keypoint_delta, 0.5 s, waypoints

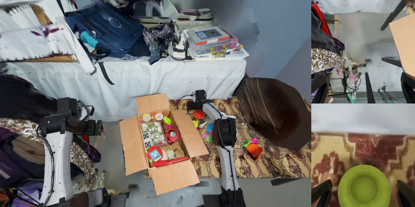R 297 859 708, -4 80 60, 100 0 8, 87. L -314 588 341, 0 89 45, 100 0 0, 98. Camera 882, 0 76 65, 100 0 0

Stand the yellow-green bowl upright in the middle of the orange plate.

R499502499505502498496502497
